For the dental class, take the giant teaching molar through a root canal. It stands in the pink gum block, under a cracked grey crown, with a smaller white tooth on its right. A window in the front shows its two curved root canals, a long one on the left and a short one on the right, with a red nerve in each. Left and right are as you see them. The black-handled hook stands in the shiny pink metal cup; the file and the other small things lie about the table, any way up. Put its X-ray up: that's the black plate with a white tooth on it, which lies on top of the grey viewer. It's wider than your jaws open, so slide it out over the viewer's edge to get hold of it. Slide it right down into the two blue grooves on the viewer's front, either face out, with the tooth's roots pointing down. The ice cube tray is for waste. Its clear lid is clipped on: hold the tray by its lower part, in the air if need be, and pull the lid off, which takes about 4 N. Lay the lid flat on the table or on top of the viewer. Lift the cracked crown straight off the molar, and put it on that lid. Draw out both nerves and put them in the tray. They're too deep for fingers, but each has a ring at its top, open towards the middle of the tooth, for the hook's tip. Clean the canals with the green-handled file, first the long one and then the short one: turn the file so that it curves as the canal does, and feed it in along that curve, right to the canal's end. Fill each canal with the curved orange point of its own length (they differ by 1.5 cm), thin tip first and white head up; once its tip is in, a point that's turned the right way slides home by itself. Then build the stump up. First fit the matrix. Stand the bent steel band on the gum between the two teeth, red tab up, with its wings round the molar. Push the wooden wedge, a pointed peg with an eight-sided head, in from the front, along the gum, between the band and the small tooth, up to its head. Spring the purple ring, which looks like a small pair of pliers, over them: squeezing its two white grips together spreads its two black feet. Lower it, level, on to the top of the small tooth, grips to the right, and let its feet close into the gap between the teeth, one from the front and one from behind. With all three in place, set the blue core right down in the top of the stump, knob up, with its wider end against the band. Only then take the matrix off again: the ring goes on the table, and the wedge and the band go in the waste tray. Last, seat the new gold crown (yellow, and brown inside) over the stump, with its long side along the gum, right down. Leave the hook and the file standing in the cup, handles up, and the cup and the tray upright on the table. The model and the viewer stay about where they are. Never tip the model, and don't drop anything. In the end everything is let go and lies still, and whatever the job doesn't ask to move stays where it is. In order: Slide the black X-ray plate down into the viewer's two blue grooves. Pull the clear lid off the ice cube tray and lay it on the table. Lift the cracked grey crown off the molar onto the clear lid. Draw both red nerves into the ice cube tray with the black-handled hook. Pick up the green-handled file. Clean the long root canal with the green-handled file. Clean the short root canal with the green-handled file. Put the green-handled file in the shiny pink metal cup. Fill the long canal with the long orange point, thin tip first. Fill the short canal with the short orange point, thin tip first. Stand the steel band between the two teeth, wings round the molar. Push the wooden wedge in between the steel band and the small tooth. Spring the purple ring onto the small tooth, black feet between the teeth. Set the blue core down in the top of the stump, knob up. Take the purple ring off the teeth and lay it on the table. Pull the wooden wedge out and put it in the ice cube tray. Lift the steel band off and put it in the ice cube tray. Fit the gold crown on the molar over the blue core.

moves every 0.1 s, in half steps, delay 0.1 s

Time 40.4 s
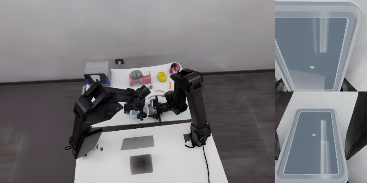C562 R508733336410543493492500600054 L506725336527596501494501600068

L498476496
L496470496
L498456496
R502506502503502494490 L498446496
